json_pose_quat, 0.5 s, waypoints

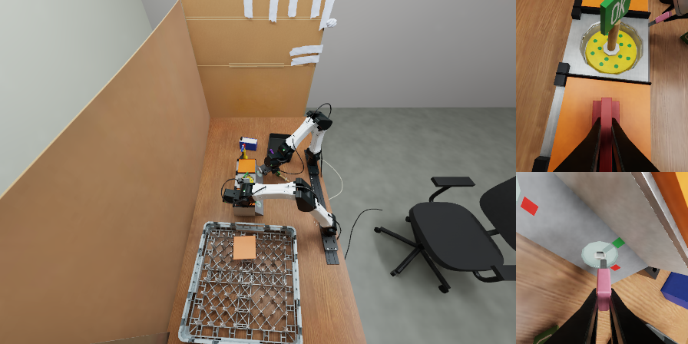R 329 -157 73, 49 -25 -83, 50 -70 51, 11. L 447 79 144, 4 -64 -77, -100 -8 2, 9. Camera 379 622 1060, 0 -61 -79, -100 0 0
{"right": {"position": [0.329, -0.157, 0.073], "rotation": [0.210, 0.902, 0.322, 0.196], "gripper": 0.011}, "left": {"position": [0.447, 0.079, 0.144], "rotation": [0.236, 0.695, -0.634, 0.244], "gripper": 0.009}}

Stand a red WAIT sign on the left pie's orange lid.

{"right": {"position": [0.328, -0.153, 0.074], "rotation": [0.208, 0.904, 0.317, 0.196], "gripper": 0.000}, "left": {"position": [0.446, 0.080, 0.148], "rotation": [0.228, 0.693, -0.637, 0.248], "gripper": 0.031}}
